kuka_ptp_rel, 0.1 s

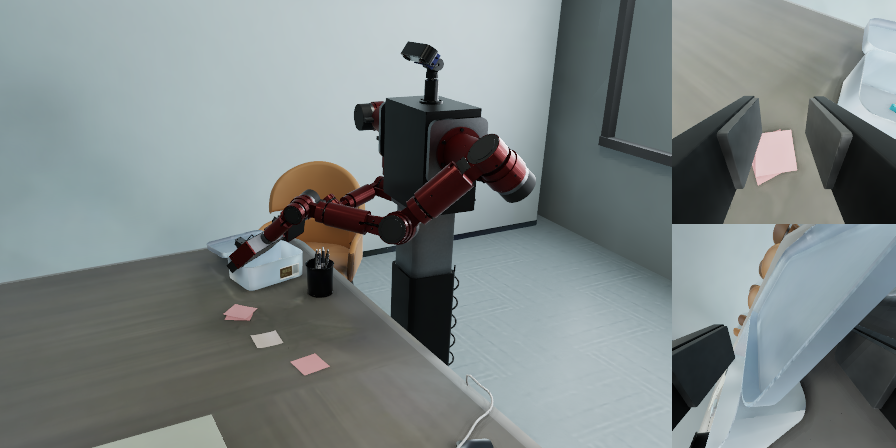R joints 89 -86 63 85 -35 -14 -80, 450 -307 77, 91 29 -31, -10 -57 -82, 78. L joints -133 -108 130 -52 -21 49 8, 635 54 149, 48 -55 -68, -75 -67 1, 31. Camera 939 1740 890, -32 -88 -34, -94 34 0

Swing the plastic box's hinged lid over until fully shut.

R: PTP_REL {A1 -0.11, A2 1.58, A3 -0.87, A4 0.94, A5 -1.27, A6 -0.06, A7 -1.40}
R: GRIP(64.9)
L: GRIP(29.8)
